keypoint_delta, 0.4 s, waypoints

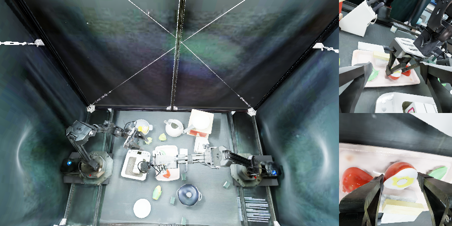R -10 1231 263, 2 99 14, -30 -13 95, 48. L -112 1121 348, 92 14 -37, -29 -41 -86, 65. Camera 1259, 3 89 45, 100 -3 0

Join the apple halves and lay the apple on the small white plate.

R507437497485501514473498493 L541519473477486474505476477
